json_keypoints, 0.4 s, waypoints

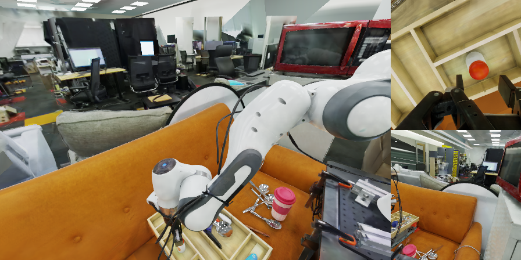R 592 395 258, -5 3 -100, -79 60 6, 48. Camera 324 594 907, 55 -68 -50, -79 -61 -3
{"arm": {"points": [598.3, 391.9, 378.1, 619.2, 374.7, 256.4, 565.3, 415.7, 260.2]}}

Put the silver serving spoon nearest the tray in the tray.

{"arm": {"points": [550.5, 264.2, 417.3, 555.6, 228.0, 298.2, 516.5, 282.1, 298.8]}}
